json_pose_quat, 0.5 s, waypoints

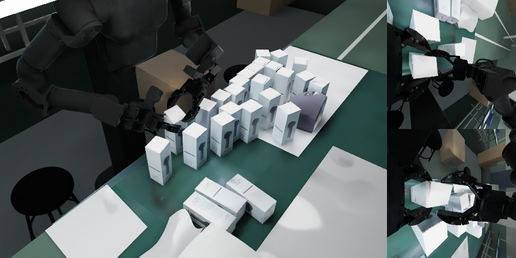R 153 2 143, 9 78 -62, 99 -11 0, 68. L 164 13 190, -21 -69 -70, -98 10 20, 80. Camera 893 -746 1022, -49 58 -65, 77 64 -1
{"right": {"position": [0.153, 0.002, 0.143], "rotation": [0.290, -0.669, -0.602, -0.325], "gripper": 0.068}, "left": {"position": [0.164, 0.013, 0.190], "rotation": [0.343, 0.645, -0.657, 0.186], "gripper": 0.080}}

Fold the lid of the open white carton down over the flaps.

{"right": {"position": [0.152, 0.002, 0.142], "rotation": [0.291, -0.668, -0.604, -0.324], "gripper": 0.065}, "left": {"position": [0.159, 0.013, 0.218], "rotation": [0.314, 0.635, -0.670, 0.223]}}
